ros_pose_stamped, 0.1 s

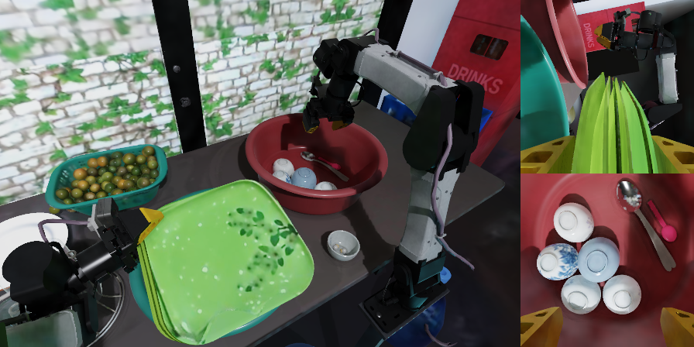R 411 -355 227, 31 -7 -95, -27 -96 -2, 64. L 282 129 237, 21 -98 5, -17 2 99, 47. Camera -87 117 651, 65 -36 -67, -48 -88 0
right_pose: {position: {x: 0.4110, y: -0.3554, z: 0.2273}, orientation: {x: 0.977, y: -0.139, z: 0.161, w: 0.011}}
right_gripper: {position: 0.0640}
left_pose: {position: {x: 0.2825, y: 0.1285, z: 0.2368}, orientation: {x: 0.688, y: 0.018, z: 0.136, w: 0.713}}
left_gripper: {position: 0.0466}

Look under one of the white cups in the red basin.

right_pose: {position: {x: 0.4104, y: -0.3622, z: 0.2179}, orientation: {x: 0.978, y: -0.146, z: 0.147, w: 0.022}}
right_gripper: {position: 0.0639}
left_pose: {position: {x: 0.2824, y: 0.1286, z: 0.2368}, orientation: {x: 0.687, y: 0.019, z: 0.137, w: 0.713}}
left_gripper: {position: 0.0020}
